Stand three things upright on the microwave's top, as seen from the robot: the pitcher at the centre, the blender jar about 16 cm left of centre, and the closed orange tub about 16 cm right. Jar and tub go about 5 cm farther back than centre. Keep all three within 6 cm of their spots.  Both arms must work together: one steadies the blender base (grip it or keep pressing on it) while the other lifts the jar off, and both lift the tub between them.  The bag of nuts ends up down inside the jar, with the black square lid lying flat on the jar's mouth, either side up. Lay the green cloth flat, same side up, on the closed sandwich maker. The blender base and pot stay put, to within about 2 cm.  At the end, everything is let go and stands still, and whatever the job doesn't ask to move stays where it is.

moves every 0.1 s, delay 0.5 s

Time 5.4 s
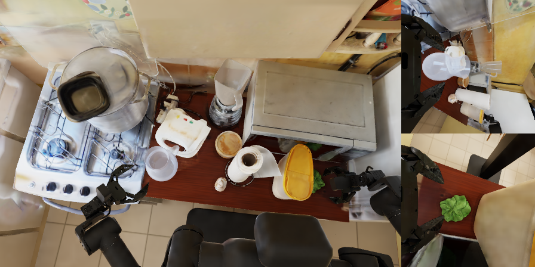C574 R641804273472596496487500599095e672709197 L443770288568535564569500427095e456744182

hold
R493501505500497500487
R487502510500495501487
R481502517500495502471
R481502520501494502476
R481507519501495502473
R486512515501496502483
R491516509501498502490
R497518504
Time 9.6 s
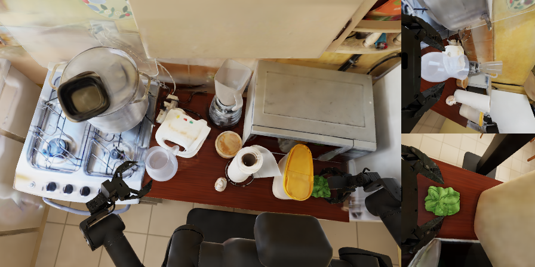C574 R638810274467594497493501600095e669716196 L447770292568535565569500428095e457745183

R499497501500500500481 L509500509500501500472e493497502
R498495501500500500484 L504499503500501500472e491494499
R498496500500499500489 L500502499499500501475
R498500498500499500495 L500502499500500500476
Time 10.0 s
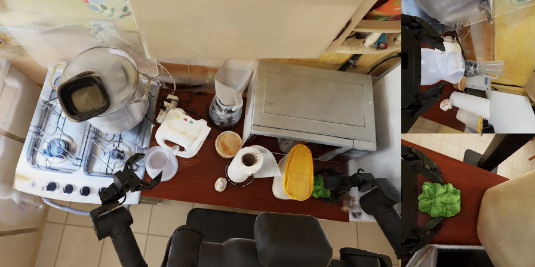C574 R638819275466594497493500600095e666722198 L457772301568534565569500428095e456745184

R499501497 L500501499500500500476
R499501498
R499501498
R499501498
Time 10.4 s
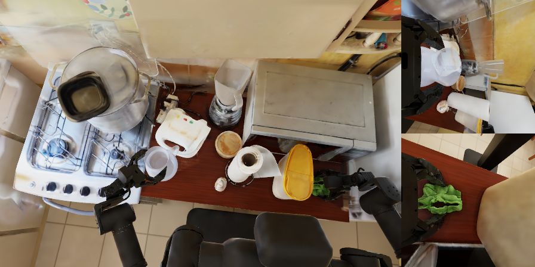C574 R638818276466594498493500600079e666722198 L460772305569534565569500427092e454745185

R499501498
R499501498
R499501498
R499501499
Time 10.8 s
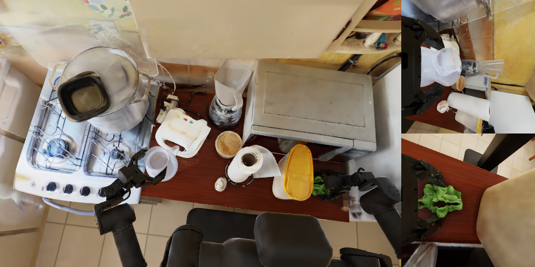C574 R638818276466594498492500600077e666722198 L461772304569534565568500427092e454745185

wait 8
R500498499500501500483 L500484499
R500496499500501500483 L500466498
R499495500500500500471 L505445490502504500490
R500495500500500500477 L510436483503507501490
R500496500500500500473 L521434484503511501490
R501497500500500500481 L531432488503515501490
R501499500500500500486 L540432498503517502490
R501500500500500500489 L543434506503516502490
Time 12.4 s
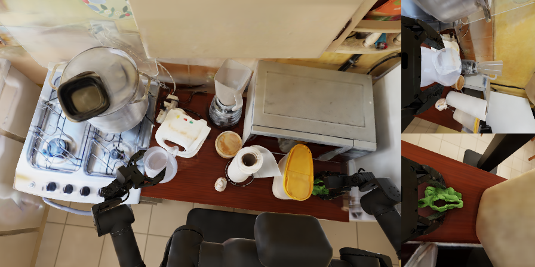C574 R637817275466594498492500600065e667721198 L460765303569535564569497428092e453743184

R500482501500501500490 L547435512504515501490
R500464501499501499490 L548438514504514501490
R498448509495508499490 L551443515504512501490
R494443514490516499490 L554445516504510501490
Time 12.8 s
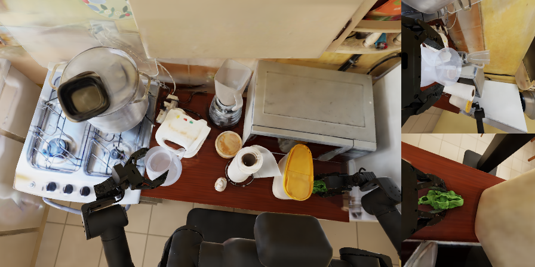C574 R637815275466594497492500600045e667720198 L468744297577534554559497419092e446738183

R490436519495515505490 L557449516503507501490
R490430522502513511490 L559451517504505501490e490473573
R496432517505509511490 L560456518504502501490e497471570
R495434513506505510490 L562457519504500500490
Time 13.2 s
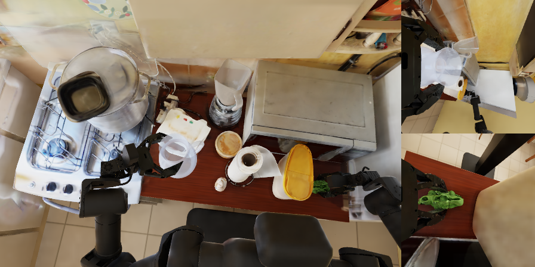C574 R637807274466594495496504600045e669716197 L488719301586534537541497409092e431731204

R491435513509502508490 L564463518503498500490
R487436516513501506490 L565468520503496500490
R480438517517500506490 L567473520503494500490
R475438518520500506490 L569476521503493499490
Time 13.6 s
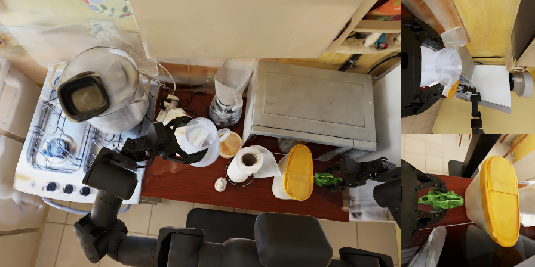C574 R632782280455589496515512598045e671711198 L510703309588535532535497406092e425722230

R472441518524502507490 L572480520502493498490
R471442518528503507490e483529484 L571484521502493498490
R477455511523503506490e483526485 L570491522501493499490
R484468505517503505490 L570495523501493499490
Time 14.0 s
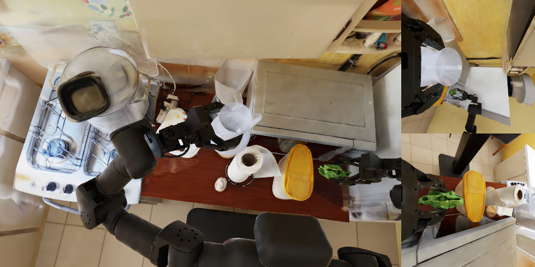C574 R628757285446584509517500598045e671711194 L536693318585536539542498409092e429709254

R492483503509502503490 L568499526501494498490
R498493501503501501490 L567501528500496498490
R501497501 L564503530500497499490
R500497501 L564501532
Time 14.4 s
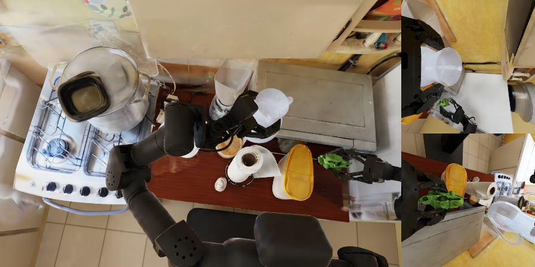C574 R617735292440571536521470593045e666720190 L562690328579535550554500416091e448705276

R500497501 L563499533500501498490
R501497501 L562497535500503498490
R501498501 L556495533500505498490
L550494530500506498490
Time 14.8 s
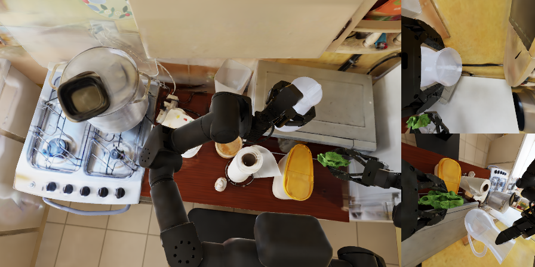C574 R614729292438565545524462589045e663725187 L589693340574535557561501421091e473705287

L529501519501503498490
L512508509
L504511502e494499501
L503509499e492497502
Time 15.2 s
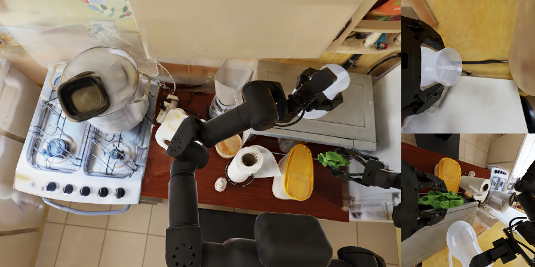C574 R614729292438565545524461589045e663725187 L614697354576536555558500419091e494700290

L499499502502500499514
L498497502501500500505
L499497501
L500496500
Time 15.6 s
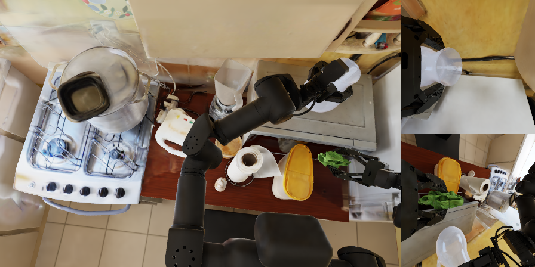C574 R614729293438564545524461589045e663725187 L625702360578535552555500417091e503696290

L500497500
L500497500
L500497500
L500498500
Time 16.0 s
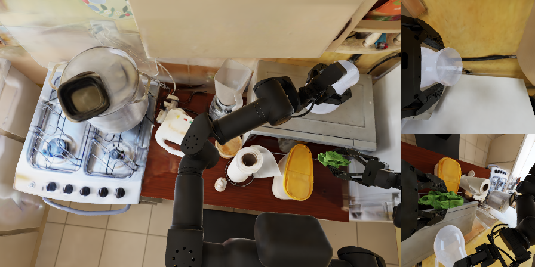C574 R614729293438564545524461589045e663725187 L625703361578534552555501417093e501695290

hold
hold
hold
L488498493
L477496485
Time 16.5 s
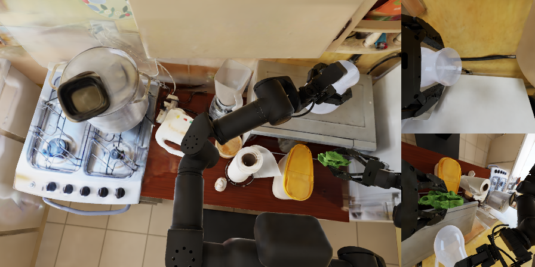C574 R614729293438564545524461589045e663725187 L625703360578534552555501416095e501695290

L471496482
L472496480
L461497474501503501500
L450499469502505503500
R481499509500499501490 L440503471506511509500
R462499518500499502490 L438506471510518514500
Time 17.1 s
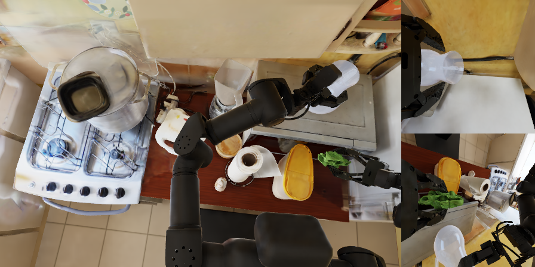C574 R614729293438564545524461589044e663725187 L619702357578534552555501417095e494696291

R443499522500497502490 L434505476510516514495
R436498525501497502490 L435507475508514514495
R433495525 L436509475508513514493e450491475
R433493525502498500490 L435509476509513515495e453492471
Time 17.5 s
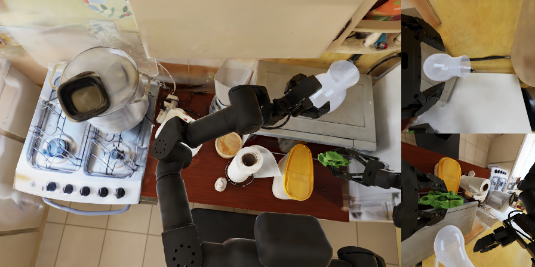C574 R613729294438564546525461589044e663724189 L602701346580536547549504413095e476699289

R432489526503498499490 L436510475508513515494
R428488526502497499490 L436509475508512516500
R429486525502497498490 L439509476507510515495
R433487524501498497490 L443508477506508514500
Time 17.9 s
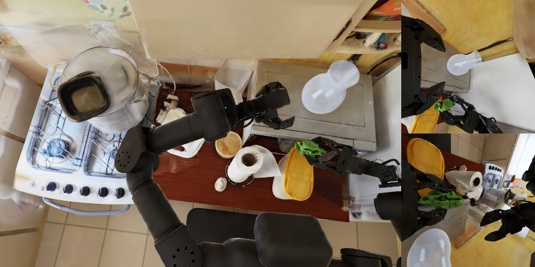C574 R592729304435561545527463589044e666720205 L576704335582548532524523406091e452692282

R449489517501499496490 L457507483504506511500e478498472
R463491511501499497490 L471504489503505507500e487502481
R482494506 L488503494502503503500
R493498501 L496502499
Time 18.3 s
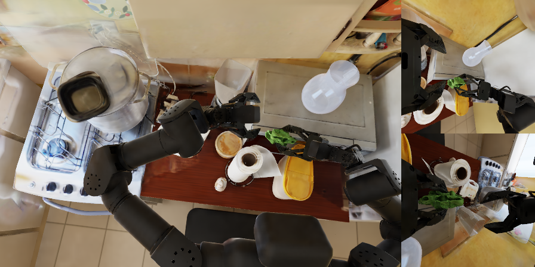C574 R566729315436562546527462589044e659720234 L550708324575562523499536407085e435688268

hold
hold
hold
L507507503500500500495
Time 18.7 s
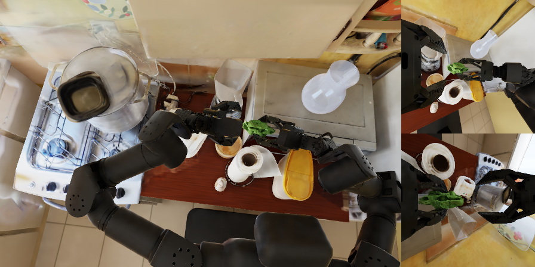C574 R549725321439564546525461589044e645717255 L534711318568571521486540409083e426686258

L515515505500500500495
L520521504499500500492
L519522504499500500494
L516519503499500500494
L513516503
